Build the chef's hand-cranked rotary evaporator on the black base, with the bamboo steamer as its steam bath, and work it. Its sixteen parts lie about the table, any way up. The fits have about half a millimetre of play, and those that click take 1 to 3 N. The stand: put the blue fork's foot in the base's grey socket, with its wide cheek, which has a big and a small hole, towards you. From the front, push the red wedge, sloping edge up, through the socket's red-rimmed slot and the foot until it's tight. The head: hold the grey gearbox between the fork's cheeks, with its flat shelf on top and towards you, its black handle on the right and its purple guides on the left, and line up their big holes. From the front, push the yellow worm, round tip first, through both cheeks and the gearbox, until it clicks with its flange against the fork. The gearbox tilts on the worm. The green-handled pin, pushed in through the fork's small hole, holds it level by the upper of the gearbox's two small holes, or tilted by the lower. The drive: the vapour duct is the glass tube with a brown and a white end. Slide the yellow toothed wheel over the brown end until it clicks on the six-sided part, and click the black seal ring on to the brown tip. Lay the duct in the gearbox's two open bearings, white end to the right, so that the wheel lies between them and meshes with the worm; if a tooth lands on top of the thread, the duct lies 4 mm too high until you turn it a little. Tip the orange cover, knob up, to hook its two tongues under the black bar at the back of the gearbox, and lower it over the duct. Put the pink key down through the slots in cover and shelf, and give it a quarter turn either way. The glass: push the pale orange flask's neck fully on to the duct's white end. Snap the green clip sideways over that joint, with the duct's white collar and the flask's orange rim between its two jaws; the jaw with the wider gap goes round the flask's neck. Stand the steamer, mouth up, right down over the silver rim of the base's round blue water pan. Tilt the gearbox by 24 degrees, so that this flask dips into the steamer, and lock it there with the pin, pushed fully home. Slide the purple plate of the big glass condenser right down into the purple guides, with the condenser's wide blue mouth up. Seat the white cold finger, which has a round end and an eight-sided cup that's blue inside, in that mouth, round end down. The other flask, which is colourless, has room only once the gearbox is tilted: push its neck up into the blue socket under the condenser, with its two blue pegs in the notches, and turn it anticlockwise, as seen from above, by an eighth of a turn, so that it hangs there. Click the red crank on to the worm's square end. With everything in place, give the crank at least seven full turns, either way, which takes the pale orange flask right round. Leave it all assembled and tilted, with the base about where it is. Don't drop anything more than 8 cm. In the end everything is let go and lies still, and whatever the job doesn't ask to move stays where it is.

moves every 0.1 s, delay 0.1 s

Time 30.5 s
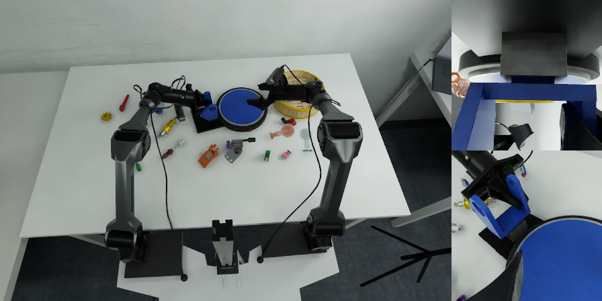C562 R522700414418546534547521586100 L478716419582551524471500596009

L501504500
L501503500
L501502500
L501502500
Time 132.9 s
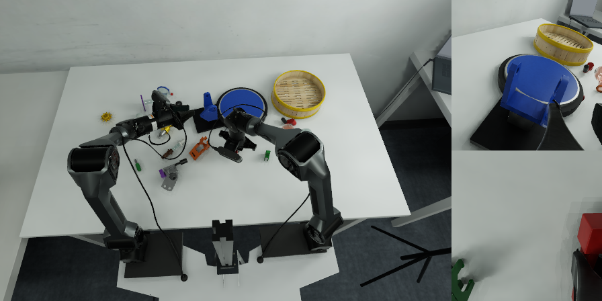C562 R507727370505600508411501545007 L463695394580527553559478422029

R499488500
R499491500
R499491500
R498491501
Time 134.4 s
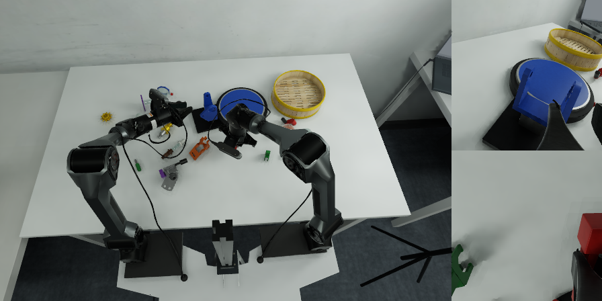C562 R506722374499599517414491550007 L458692399572526564569479431029

R500486531520510511494 L472475527503475498500
R499483529520510513494 L470478522501475498500
R498481528520509514494 L468481519499475498500
R497478526519508515494 L467484514497475497500
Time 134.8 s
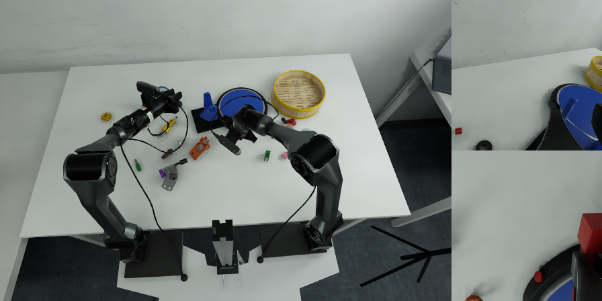C562 R505717383489592537422469555007 L448684408552523582585479452029

R496476524518507516494 L466486510495476496500
R494473521517506517494 L467489504494476495500
R493471518517505518494 L467492500492477494500
R491470514517504520494 L470496495490478493500
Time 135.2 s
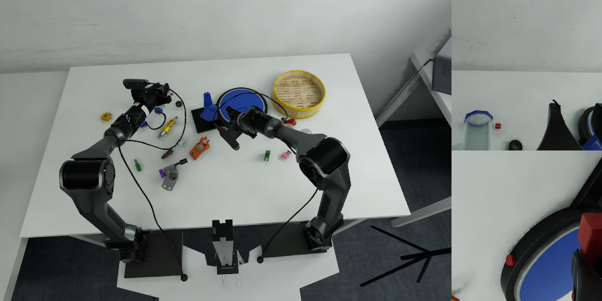C562 R504709389477581554434446553007 L436680411529525592594473478029

R490468511516503521494 L472498491489479491500
R489467507515501522494 L477502486487481490500
R488466504513500522494 L480505482486483489500
R487465499512498523494 L486508478485485488500
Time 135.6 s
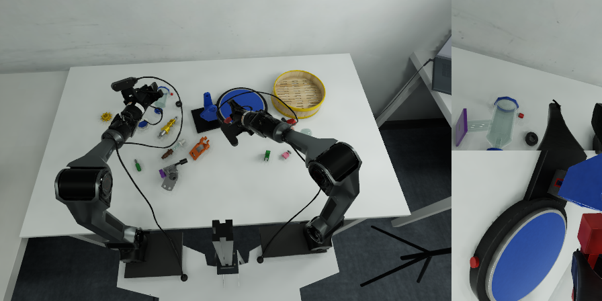C562 R501700392464567565448428546007 L428679408512533594593463501029

R486464495511497523494 L491510475484487487500
R485464490510495524494 L499511471483489485500
R485464486508494525494 L504512469482491483500
R485465481507491525494 L511512466482493482500
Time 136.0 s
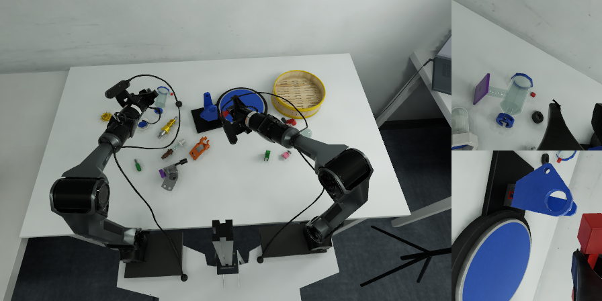C562 R497688389446547570469412535007 L424682400503548587583451525029

R484465477506490524494 L517512465482497481500
R485466472504489524494 L525510463482500481500
R485468469503488523494 L531507462483502481500
R487470466502487522494 L535504461484504481500
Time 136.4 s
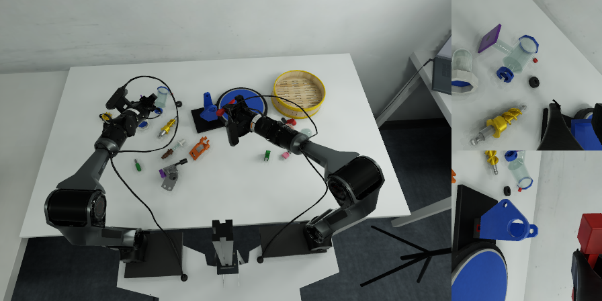C562 R494677382430528566490405530007 L430685390512562578570439538029

R488473464501486521494 L537501462485505481500
R491480473500489515494 L529500471489505485500
R492483473499489514494 L530498472491506486500
R493484471498489514494 L532495470491507486500
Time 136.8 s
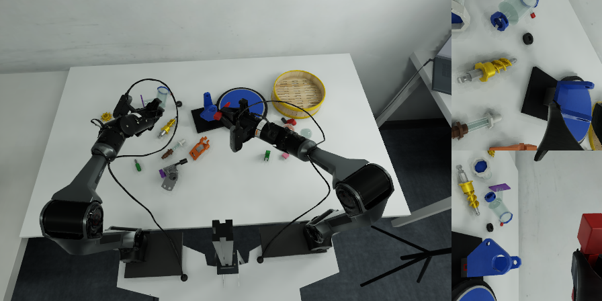C562 R492671374421516559502404529007 L438684382525567570559432544029

R494487474498490512494 L529495473492507487500
R494487474498490511494 L531492471492508486500
R495488475498490510494 L534489469493510485500
R496490477498491509494 L531489471494509487500
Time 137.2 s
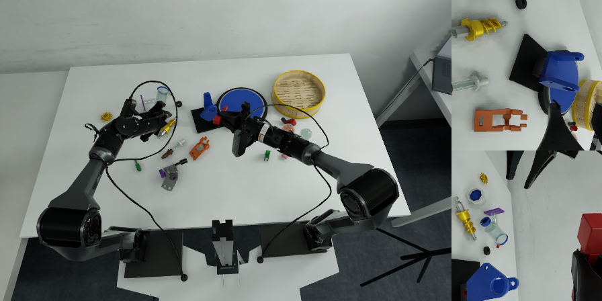C562 R490666366414507550511406532007 L448681374541567563550426546029

R497492478498491508494 L533486470494510486500
R497493479498491508494 L533484469494511486500
R497494481497492507494 L531485470495511487500
R497494482497493506494 L531481469496512486500
